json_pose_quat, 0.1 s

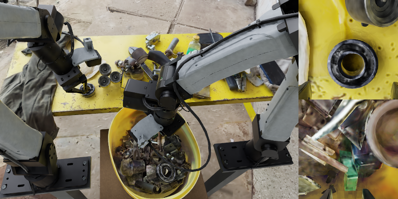R 117 -34 -2, 17 -7 -98, 81 57 10, 24. L 261 208 53, 12 -28 -95, -91 -42 1, 65. Camera -174 80 567, 56 -13 -82, -13 -99 6
{"right": {"position": [0.117, -0.034, -0.002], "rotation": [0.093, 0.462, 0.882, 0.009], "gripper": 0.024}, "left": {"position": [0.261, 0.208, 0.053], "rotation": [0.086, 0.832, -0.534, 0.126], "gripper": 0.065}}

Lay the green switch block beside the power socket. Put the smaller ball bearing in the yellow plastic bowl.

{"right": {"position": [0.122, -0.033, -0.016], "rotation": [0.100, 0.462, 0.881, 0.011]}, "left": {"position": [0.261, 0.203, 0.034], "rotation": [0.085, 0.833, -0.533, 0.125], "gripper": 0.066}}
